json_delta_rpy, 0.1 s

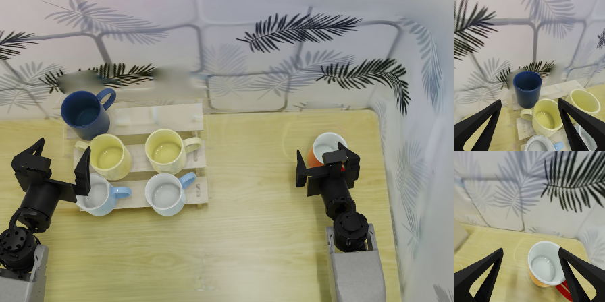R 555 -252 135, 91 13 -39, 14 -99 0, 89. L 542 262 299, 92 -26 -30, -27 -96 1, 89. Camera 252 -27 1292, 26 -2 -96, -5 -100 0

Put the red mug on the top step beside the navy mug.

{"right": {"position": {"x": 0.0, "y": -3.0, "z": -1.2}, "rotation": {"roll": -0.1, "pitch": -0.2, "yaw": -0.5}}}
